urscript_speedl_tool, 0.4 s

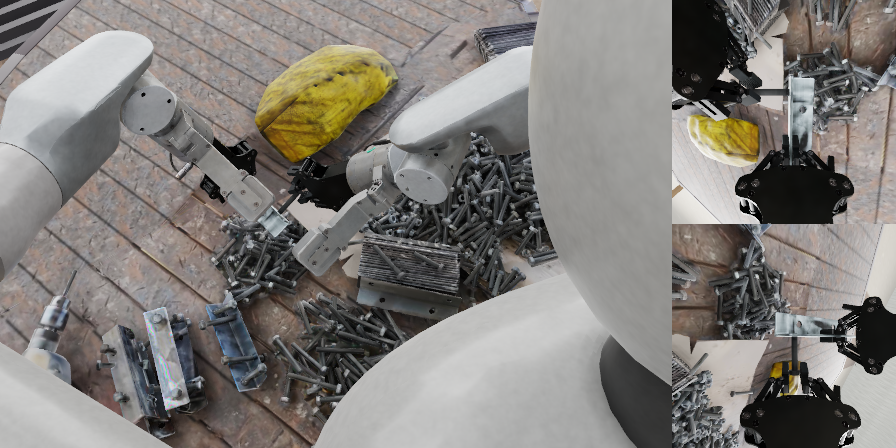R -48 641 484, -61 71 35, -66 -70 27, 13. L -128 648 501, 35 91 22, -68 40 -61, 3. Camera 811, 0 83 56, 100 0 0

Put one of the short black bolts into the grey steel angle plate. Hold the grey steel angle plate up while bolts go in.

speedl(in_tool([0.009, 0.000, 0.007, 0.00, 0.00, 0.00]), a=5) # right
rq_move(255) # right
speedl(in_tool([-0.001, 0.000, 0.000, 0.00, 0.00, 0.00]), a=5) # left
rq_move(255) # left
